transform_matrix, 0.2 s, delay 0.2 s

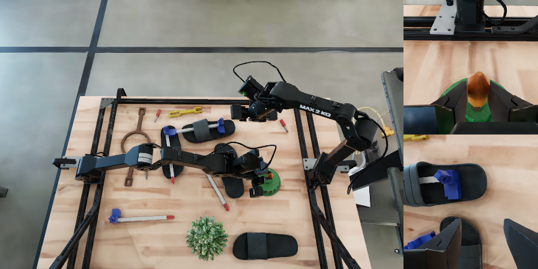R 191 -155 169, 17 28 -95, 12 -96 -26, 36. L -10 -247 78, 0 -86 -50, -100 0 1, 18. Camera -294 14 1054, 43 0 -90, 1 -100 0
right matrix: 0.978 0.117 0.170 0.191 0.066 -0.958 0.279 -0.155 0.196 -0.261 -0.945 0.169; gripper: 0.036
left matrix: 0.011 -1.000 -0.004 -0.010 -0.504 -0.002 -0.864 -0.247 0.864 0.011 -0.504 0.078; gripper: 0.018

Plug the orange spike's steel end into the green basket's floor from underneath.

right matrix: 0.979 0.116 0.169 0.191 0.066 -0.959 0.277 -0.155 0.194 -0.260 -0.946 0.169; gripper: 0.037
left matrix: 0.010 -1.000 -0.003 -0.011 -0.504 -0.003 -0.864 -0.248 0.864 0.010 -0.504 0.071; gripper: 0.000
